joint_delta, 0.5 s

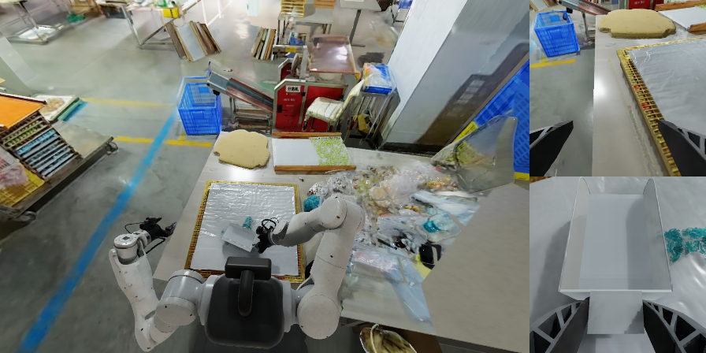R joints -145 73 112 -121 108 -7 0, 321 5 132, 13 56 -82, 94 -33 -8, 42. L joints 108 -62 -143 -112 1 47 -69, 356 462 220, 79 -19 -58, -23 -97 0, 80. Camera -109 -45 1216, 63 3 -78, 7 -100 2

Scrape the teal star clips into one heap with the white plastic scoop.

R457492488608476512574458
